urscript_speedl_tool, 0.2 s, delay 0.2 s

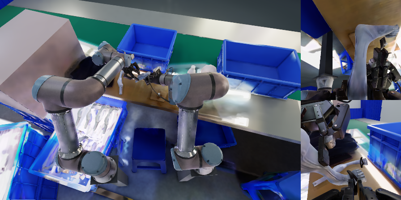R -52 910 776, -73 46 50, 57 3 82, 9. L -87 846 723, 74 56 -38, 53 -13 84, 36. Camera 1066, -1 85 53, 100 1 0

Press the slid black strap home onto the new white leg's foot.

speedl(in_tool([-0.010, -0.003, 0.017, 0.00, 0.00, 0.00]), a=5) # right
rq_move(229) # right
speedl(in_tool([0.000, 0.000, 0.000, 0.00, 0.00, 0.00]), a=5) # left
rq_move(197) # left
